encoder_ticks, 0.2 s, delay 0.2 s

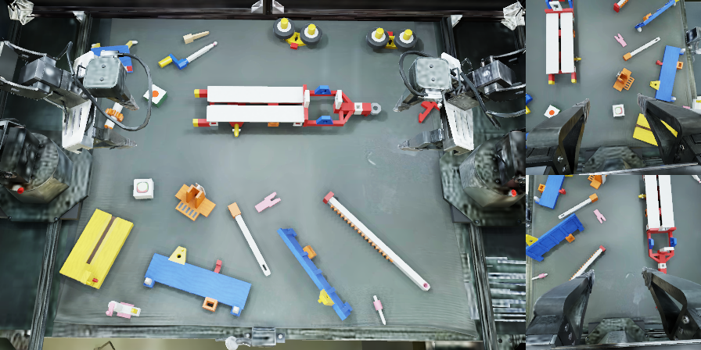R joints -2 -46 37 1 61 -1, 0 -221 270, 0 60 -80, 100 1 1, 60. L joints -3 -46 36 3 62 -5, 0 224 265, 0 -60 -80, -100 -1 0, 60. Camera -362 5 993, 35 0 -93, 1 -100 0
2028,1519,2471,2061,2747,2032,60,2013,1522,2458,2083,2750,1992,60

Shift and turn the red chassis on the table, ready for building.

2025,1558,2471,2015,2727,2140,24,2027,1525,2453,2063,2754,2015,60
